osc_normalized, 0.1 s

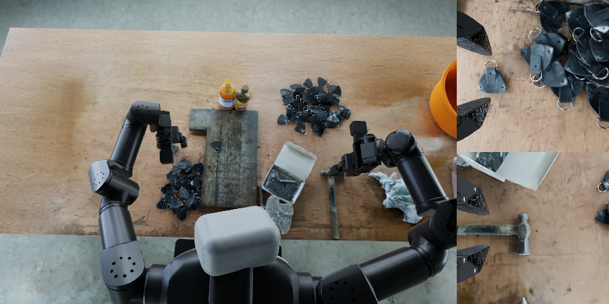R 398 -408 130, -1 0 -100, 2 -100 0, 43. L 516 255 17, 0 0 -100, -14 99 0, 64. Camera 61 13 1271, 34 1 -94, 5 -100 1

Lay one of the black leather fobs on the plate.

[0.000, 0.000, 0.000, 0.000, 0.000, 0.000, 0.05, -0.002, 0.000, -0.007, 0.000, 0.000, 0.004, -0.37]
